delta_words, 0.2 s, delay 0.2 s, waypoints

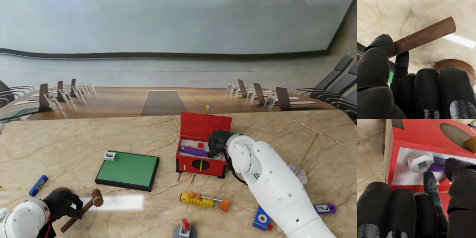R 101 707 531, -72 70 6, -28 -21 -94, 22, tips 9 -130 187, 11 -162 187, -3 -130 114, 11 -124 105, 25 -126 96. L -314 743 335, 74 68 5, -49 48 73, 12, tips -7 143 198, -10 156 184, -25 138 99, -4 131 97, 12 130 94. Camera 810, -1 71 70, 100 2 0

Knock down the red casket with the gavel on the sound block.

R right 0 tipaway 0 open 2t501500500i500500500 L right 29 down 13 near 2 tipaway 14 cw 15 tipleft 19 close 12i500500500
